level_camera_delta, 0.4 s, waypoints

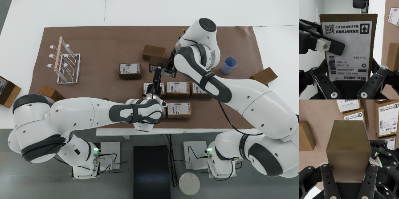R 85 843 521, -33 94 9, -25 0 -97, 55. L 48 859 525, 25 -7 97, 2 100 6, 88. Camera 1135, -1 93 37, 100 1 0

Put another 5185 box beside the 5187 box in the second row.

R500500501500500500459 L501501500500500500460
